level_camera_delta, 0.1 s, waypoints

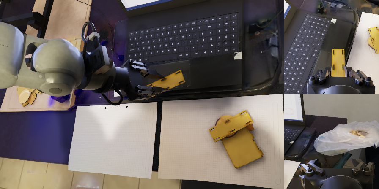R 157 539 122, -6 59 81, 100 -1 9, 89. L -276 613 270, 34 92 18, 22 11 -97, 35. Camera 716, -45 83 34, 88 48 0

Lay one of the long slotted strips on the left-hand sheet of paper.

L359548473492529505489
